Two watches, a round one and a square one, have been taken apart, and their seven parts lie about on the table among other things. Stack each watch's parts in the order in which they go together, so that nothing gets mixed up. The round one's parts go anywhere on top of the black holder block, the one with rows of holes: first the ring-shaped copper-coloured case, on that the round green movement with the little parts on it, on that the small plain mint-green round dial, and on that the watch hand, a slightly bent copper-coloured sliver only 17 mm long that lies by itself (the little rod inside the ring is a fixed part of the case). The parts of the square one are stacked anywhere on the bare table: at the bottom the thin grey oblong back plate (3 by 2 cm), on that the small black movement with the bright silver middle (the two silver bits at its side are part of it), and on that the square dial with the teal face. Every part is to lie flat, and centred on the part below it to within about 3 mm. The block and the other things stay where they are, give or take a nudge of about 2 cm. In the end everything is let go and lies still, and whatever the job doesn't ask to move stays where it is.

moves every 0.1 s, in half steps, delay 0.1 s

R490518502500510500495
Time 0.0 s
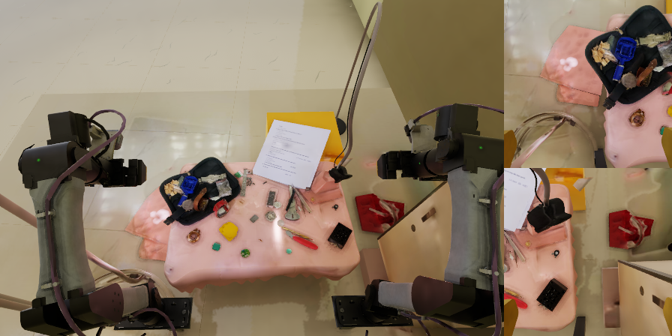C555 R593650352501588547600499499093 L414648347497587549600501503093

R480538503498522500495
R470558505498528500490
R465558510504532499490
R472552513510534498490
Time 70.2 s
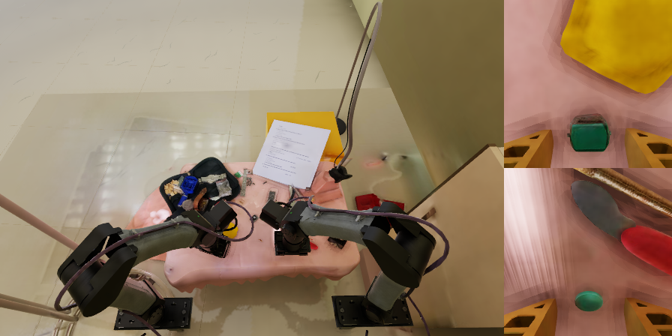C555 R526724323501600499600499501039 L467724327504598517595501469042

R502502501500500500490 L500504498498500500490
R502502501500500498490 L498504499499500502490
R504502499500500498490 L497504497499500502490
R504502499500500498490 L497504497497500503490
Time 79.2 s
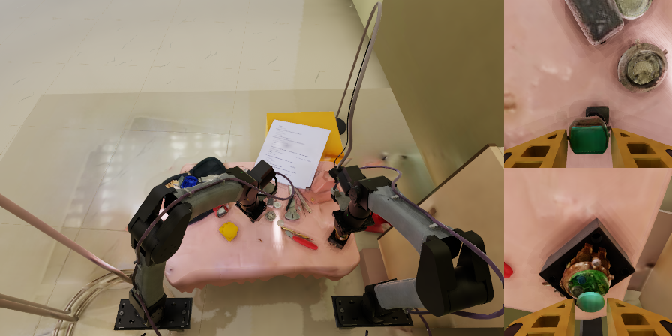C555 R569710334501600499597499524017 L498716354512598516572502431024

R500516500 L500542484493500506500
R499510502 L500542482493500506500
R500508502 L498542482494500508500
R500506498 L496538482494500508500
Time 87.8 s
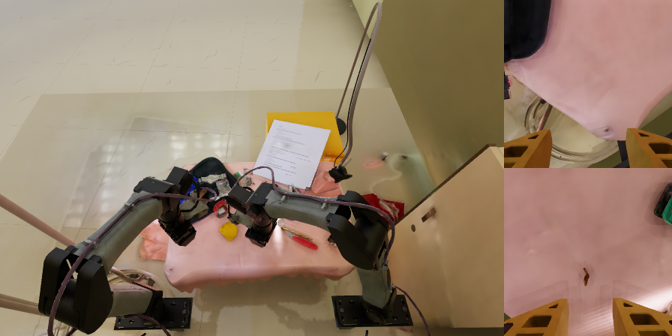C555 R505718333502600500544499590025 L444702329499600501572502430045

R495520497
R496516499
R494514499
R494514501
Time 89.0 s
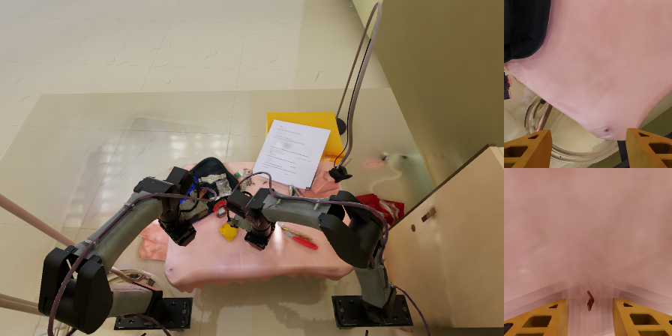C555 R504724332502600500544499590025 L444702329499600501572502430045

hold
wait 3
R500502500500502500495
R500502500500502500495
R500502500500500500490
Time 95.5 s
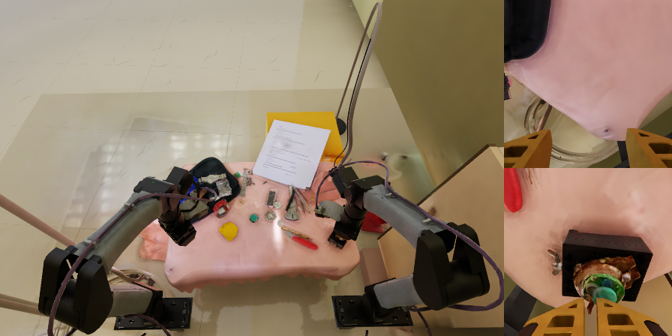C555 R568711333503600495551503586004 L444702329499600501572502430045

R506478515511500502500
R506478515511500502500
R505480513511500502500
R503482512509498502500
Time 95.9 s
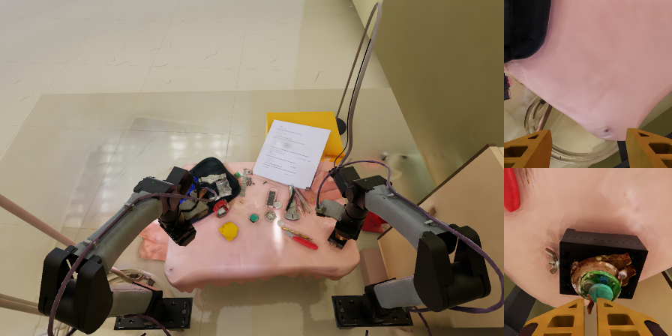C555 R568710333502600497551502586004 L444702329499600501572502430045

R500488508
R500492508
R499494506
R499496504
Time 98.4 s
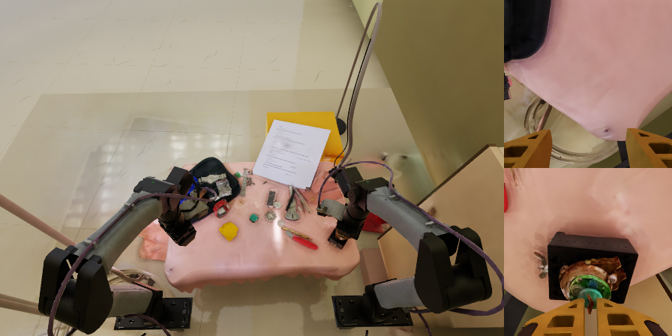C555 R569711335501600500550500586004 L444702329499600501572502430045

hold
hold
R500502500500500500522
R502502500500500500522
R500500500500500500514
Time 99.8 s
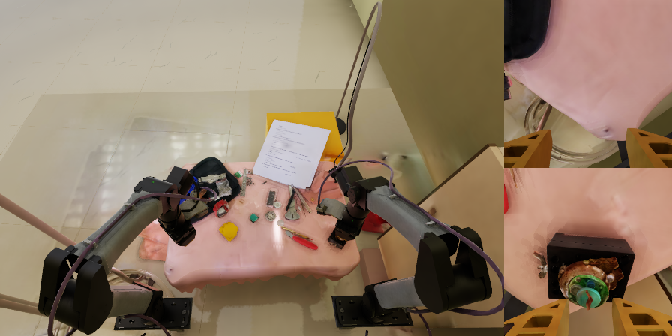C555 R569710336501600500550499586026 L444702329499600501572502430045

R502438491498500500506
R503444487
R504458483
R503468485
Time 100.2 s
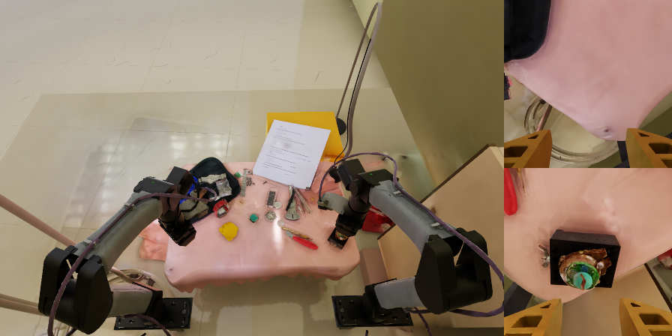C555 R569704337501600500550499586034 L444702329499600501572502430045

R501474487
R502474491
R501474494
R501474494
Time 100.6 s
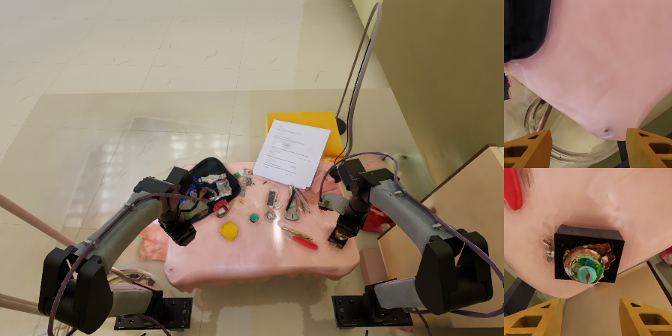C555 R569703336502600499550500586034 L444702329499600501572502430045

R501480496
R501488494
R501496496
hold
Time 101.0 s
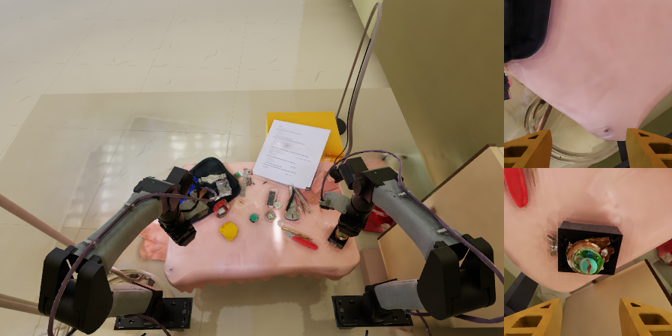C555 R569700335501600500550500586034 L444702329499600501572502430045

hold
hold
hold
hold
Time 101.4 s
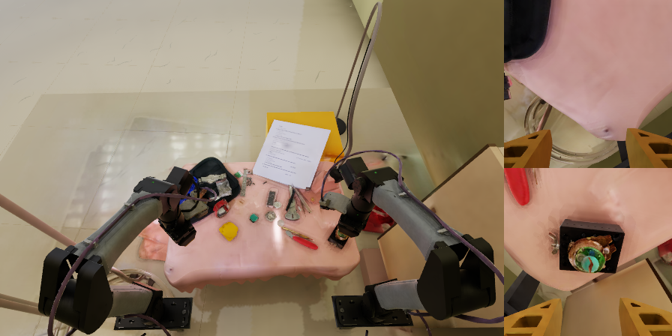C555 R569700335501600499550500586034 L444702329499600501572502430045

hold
hold
hold
hold
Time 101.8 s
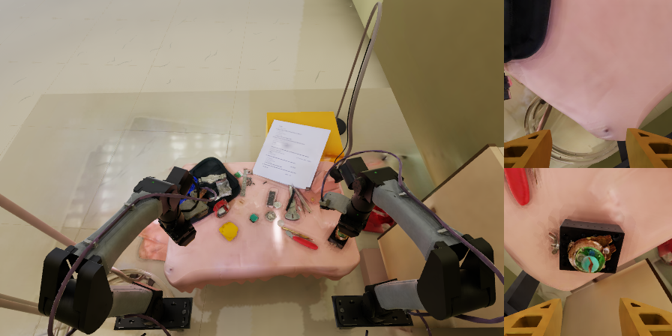C555 R569700335501600499550500587034 L444702329499600501572502430045

hold
hold
hold
hold
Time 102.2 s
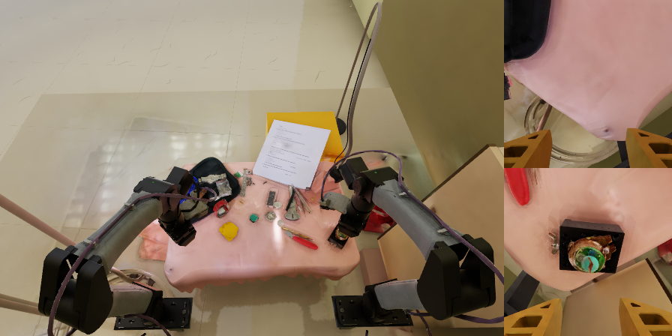C555 R569700335501600499550500587034 L444702329499600501572502430045

hold
hold
hold
hold
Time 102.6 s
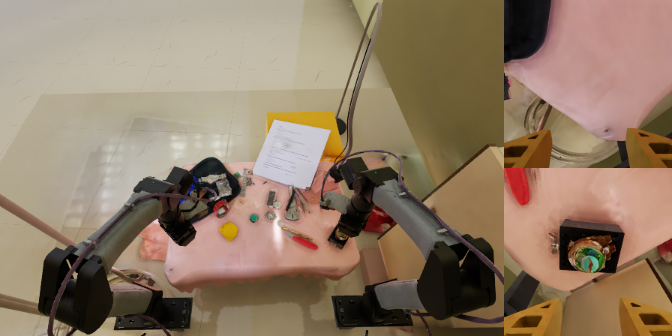C555 R569700335501600499550500587034 L444702329499600501572502430045

done
